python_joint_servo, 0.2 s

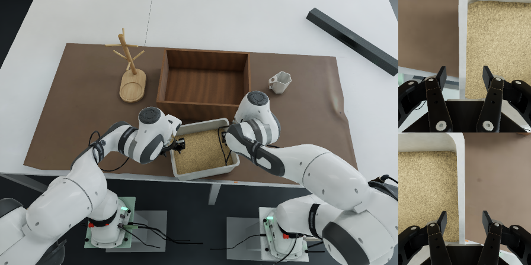R joints 15 -27 23 -152 20 127 10, 296 -143 106, -3 12 -99, 24 -96 -12, 61. L joints -18 -41 -36 -158 -32 125 -42, 230 119 105, 2 -12 -99, 27 -96 12, 60. Camera -163 -15 1139, 43 2 -90, 6 -100 1
right.servo_j([0.259, -0.468, 0.394, -2.651, 0.344, 2.220, 0.173])
right.gripper.move(0.061)
left.servo_j([-0.317, -0.718, -0.622, -2.753, -0.560, 2.178, -0.727])
left.gripper.move(0.060)

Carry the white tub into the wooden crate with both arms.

right.servo_j([0.262, -0.429, 0.408, -2.664, 0.355, 2.280, 0.165])
right.gripper.move(0.053)
left.servo_j([-0.326, -0.703, -0.643, -2.785, -0.575, 2.232, -0.719])
left.gripper.move(0.052)
